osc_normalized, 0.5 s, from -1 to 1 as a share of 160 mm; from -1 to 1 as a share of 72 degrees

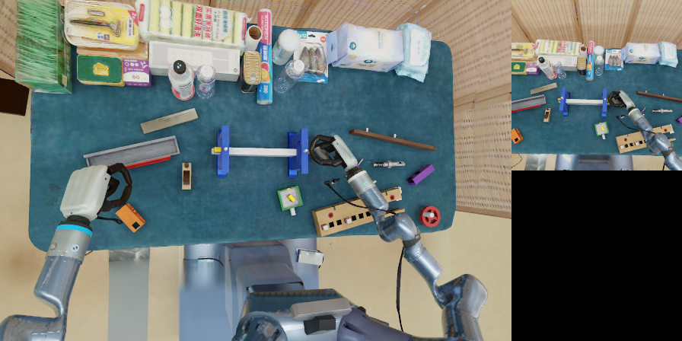R 440 -82 110, 4 99 -13, 99 -6 -14, 0, tips -13 101 103, -34 105 135, -40 78 98, -55 78 85, -68 79 71. L 347 385 241, 5 -68 -73, 99 12 -4, 0, tips -9 101 104, 11 107 141, 17 79 86, 33 80 75, 51 81 70. Camera 352 246 948, 4 -20 -98, -1 -98 20

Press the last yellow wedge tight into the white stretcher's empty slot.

[-0.011, -0.009, -0.006, 0.000, 0.000, 0.000, 1.00, 0.000, 0.000, 0.000, 0.000, 0.000, 0.000, 0.000, 0.000, 0.000, 0.000, 0.000, 0.000, 0.000, 0.000, 0.000, 0.000, 0.000, 0.000, 0.000, 0.000, 0.000, 1.00, 0.000, 0.000, 0.000, 0.000, 0.000, 0.000, 0.000, 0.000, 0.000, 0.000, 0.000, 0.000, 0.000, 0.000, 0.000]
